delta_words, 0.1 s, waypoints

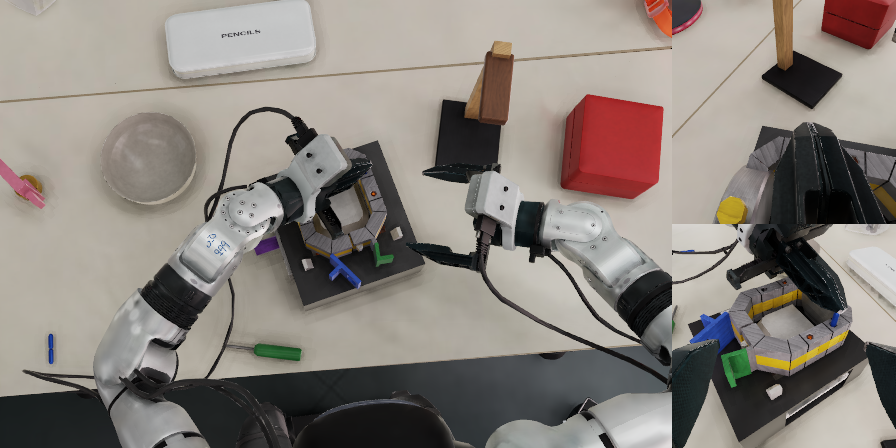R 100 786 210, -92 32 22, 24 1 97, 82. L 32 815 271, 79 40 47, 52 -2 -85, 0. Camera 938, 0 97 24, 100 0 0

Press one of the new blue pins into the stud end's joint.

R right 1 down 1 away 1 tipaway 0 open 1 L left 2 down 11 tipaway 0
